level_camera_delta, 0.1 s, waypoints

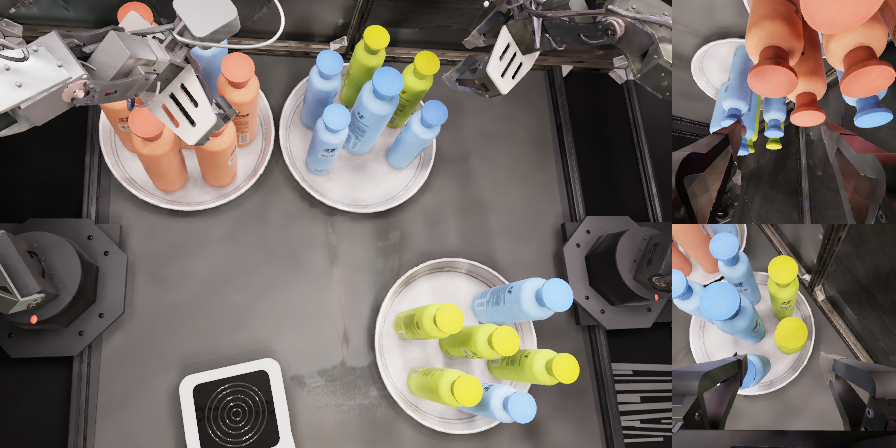R 279 600 392, -44 86 27, 53 0 85, 65. L -52 582 307, 48 80 38, -62 0 78, 64. Camera 846, 17 96 24, 99 -17 0

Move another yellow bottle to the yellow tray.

R485515518497501496501 L497499543499492502501
